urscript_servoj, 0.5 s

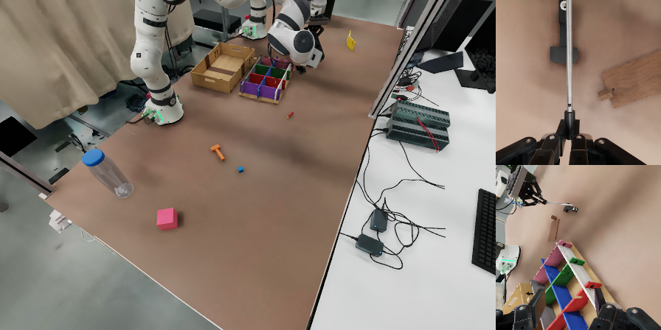R joints 33 25 -16 -100 61 108 -58, 543 -123 256, -25 72 -65, 66 -36 -66, 60. L joints -15 5 7 -147 -4 153 58, 449 468 90, 1 -2 -100, -89 -45 0, 12. Camera 852 -1152 858, -30 50 -81, 88 48 -2
servoj([0.5841, 0.4304, -0.2711, -1.7384, 1.0657, 1.8914, -1.0193]) # right
rq_move(82) # right
servoj([-0.2638, 0.0897, 0.1170, -2.5647, -0.0648, 2.6637, 1.0208]) # left
rq_move(222) # left

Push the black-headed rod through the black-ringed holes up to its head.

servoj([0.5841, 0.4314, -0.2724, -1.7384, 1.0657, 1.8914, -1.0193]) # right
rq_move(81) # right
servoj([-0.3060, 0.0364, 0.0731, -2.6987, -0.0278, 2.7349, 1.2484]) # left
rq_move(254) # left
